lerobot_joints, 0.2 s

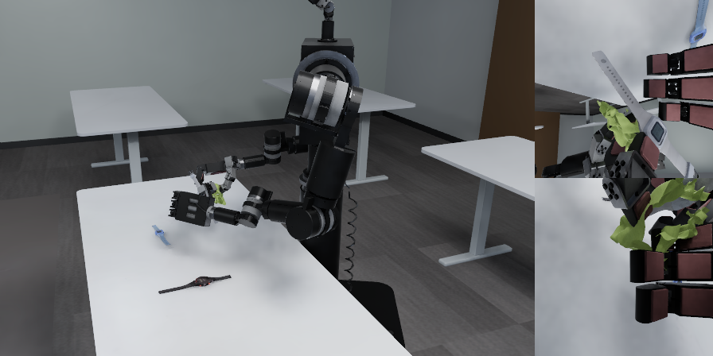R joints 96 -115 -103 -73 -128 -3 130, 477 21 169, 21 98 -4, 75 -18 -64, 0, tips -25 94 154, -15 111 140, -21 96 85, -18 117 63. L joints 74 87 123 69 127 -12 -25, 508 87 191, 22 -80 56, -65 31 69, 31, tips -20 -99 156, -18 -141 156, -40 -148 123, -38 -167 96. Torso joints 14. Base. Camera 46 1869 930, 11 -93 -34, -99 -12 0
{"right_j1.pos": 95.8, "right_j2.pos": -115.2, "right_j3.pos": -103.1, "right_j4.pos": -72.9, "right_j5.pos": -127.8, "right_j6.pos": -3.0, "right_j7.pos": 130.4, "right_grip.pos": 0, "right_thumb_x.pos": -24.7, "right_thumb_y.pos": 94.1, "right_thumb_z.pos": 154.0, "right_index_x.pos": -15.2, "right_index_y.pos": 111.2, "right_index_z.pos": 140.0, "right_middle_x.pos": -21.0, "right_middle_y.pos": 96.2, "right_middle_z.pos": 85.4, "right_ring_x.pos": -18.2, "right_ring_y.pos": 116.9, "right_ring_z.pos": 63.2, "left_j1.pos": 74.5, "left_j2.pos": 87.4, "left_j3.pos": 123.4, "left_j4.pos": 69.0, "left_j5.pos": 126.8, "left_j6.pos": -11.9, "left_j7.pos": -24.5, "left_grip.pos": 25, "left_thumb_x.pos": -19.8, "left_thumb_y.pos": -99.3, "left_thumb_z.pos": 155.7, "left_index_x.pos": -18.3, "left_index_y.pos": -141.2, "left_index_z.pos": 155.7, "left_middle_x.pos": -40.2, "left_middle_y.pos": -148.1, "left_middle_z.pos": 122.7, "left_ring_x.pos": -38.5, "left_ring_y.pos": -166.6, "left_ring_z.pos": 96.4, "t1.pos": 13.6, "forward.pos": 0.0, "left.pos": 0.0, "turn_left.pos": 0.0}

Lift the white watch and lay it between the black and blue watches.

{"right_j1.pos": 96.0, "right_j2.pos": -115.4, "right_j3.pos": -103.1, "right_j4.pos": -72.5, "right_j5.pos": -127.8, "right_j6.pos": -2.9, "right_j7.pos": 130.3, "right_grip.pos": 0, "right_thumb_x.pos": -24.6, "right_thumb_y.pos": 94.1, "right_thumb_z.pos": 154.0, "right_index_x.pos": -14.5, "right_index_y.pos": 110.7, "right_index_z.pos": 139.5, "right_middle_x.pos": -20.5, "right_middle_y.pos": 96.3, "right_middle_z.pos": 85.4, "right_ring_x.pos": -18.6, "right_ring_y.pos": 117.1, "right_ring_z.pos": 63.5, "left_j1.pos": 74.5, "left_j2.pos": 87.4, "left_j3.pos": 123.4, "left_j4.pos": 69.0, "left_j5.pos": 126.8, "left_j6.pos": -11.9, "left_j7.pos": -24.5, "left_grip.pos": 25, "left_thumb_x.pos": -20.4, "left_thumb_y.pos": -99.0, "left_thumb_z.pos": 156.1, "left_index_x.pos": -18.8, "left_index_y.pos": -141.3, "left_index_z.pos": 155.9, "left_middle_x.pos": -40.0, "left_middle_y.pos": -148.6, "left_middle_z.pos": 123.0, "left_ring_x.pos": -38.2, "left_ring_y.pos": -167.2, "left_ring_z.pos": 96.8, "t1.pos": 13.6, "forward.pos": 0.0, "left.pos": 0.0, "turn_left.pos": 0.0}
